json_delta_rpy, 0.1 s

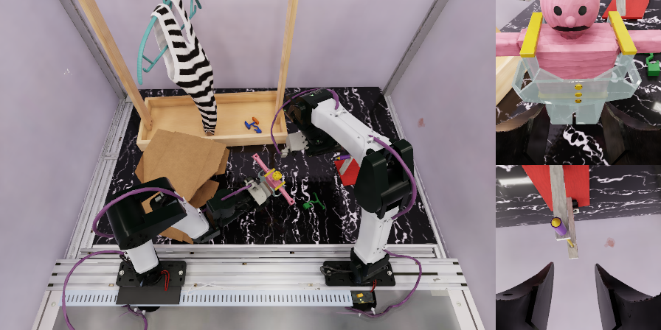R 349 -266 176, 13 -50 -86, 99 7 11, 44. L 253 -39 97, 62 -78 -9, -76 -57 -30, 54. Camera -118 7 853, 51 2 -86, 0 -100 -2

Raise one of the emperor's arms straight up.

{"right": {"position": {"x": -0.4, "y": 9.3, "z": 1.2}, "rotation": {"roll": 2.4, "pitch": -1.8, "yaw": -2.5}, "grip": 0.44}, "left": {"grip": 0.16}}
